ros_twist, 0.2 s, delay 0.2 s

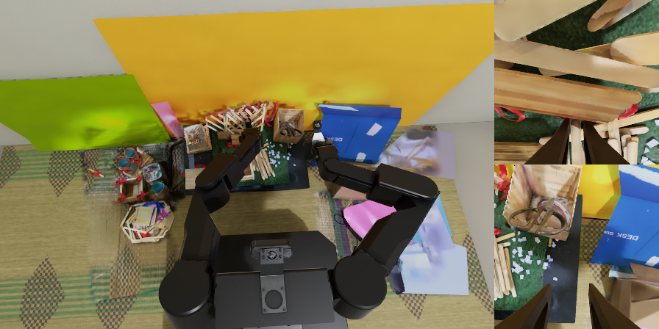R 498 -224 228, 58 1 -82, 7 -100 4, 34. L 582 7 42, 11 -2 -99, 9 -100 3, 13. Camera 58 57 1240, 35 -2 -94, -6 -100 0

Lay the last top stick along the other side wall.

right_twist: {linear: {x: 0.000, y: 0.000, z: 0.000}, angular: {x: 0.00, y: 0.00, z: 0.00}}
right_gripper: {position: 0.033}
left_twist: {linear: {x: 0.000, y: 0.007, z: 0.030}, angular: {x: 0.01, y: 0.00, z: 0.02}}
left_gripper: {position: 0.005}
